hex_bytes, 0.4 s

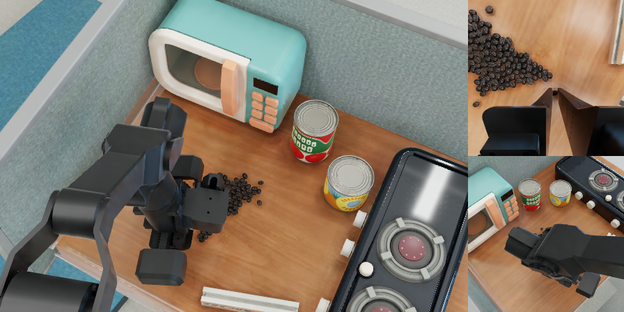R -72 839 361, 20 98 -3, -12 0 -99, 7. Camera 853, 0 86 51, 100 0 0

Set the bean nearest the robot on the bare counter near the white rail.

81F8157A77DA8047F9FFF
